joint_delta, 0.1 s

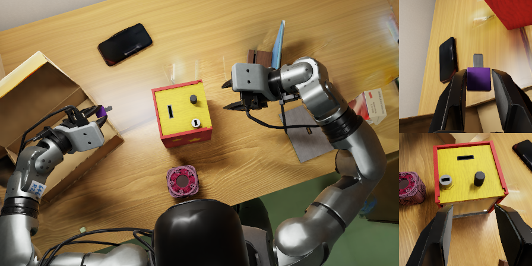R joints -69 -64 34 2 44 38 72, 305 -80 195, 7 78 -62, 100 -10 0, 36. L joints -57 92 -67 7 -34 -30 -30, 330 194 125, 57 -63 -53, -77 -19 -61, 21. Camera 97 10 942, 19 -3 -98, -15 -99 0

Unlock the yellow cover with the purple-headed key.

R500500500500500500500499 L484503517475602460550479
